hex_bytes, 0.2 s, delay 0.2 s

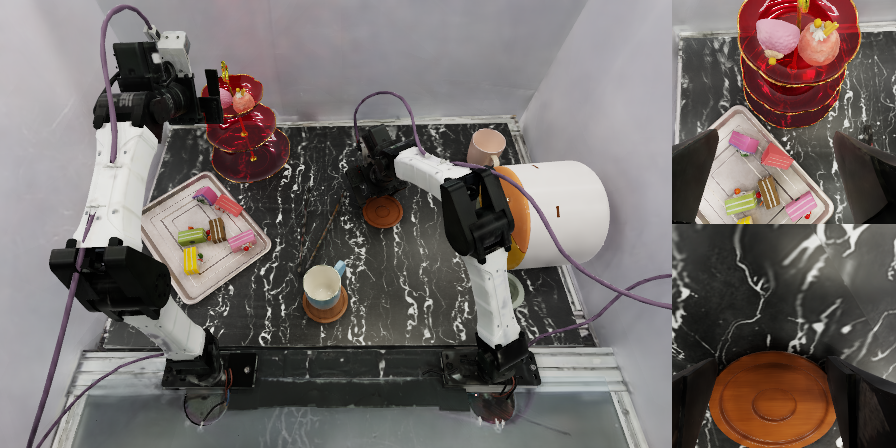R 90 830 581, -18 91 38, 91 1 41, 87. L -305 522 595, 4 53 85, 100 -1 -4, 94. Camera 848, -2 86 51, 100 2 0

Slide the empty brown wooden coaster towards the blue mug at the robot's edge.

6C176D7B97F778C804175805800801800800800000
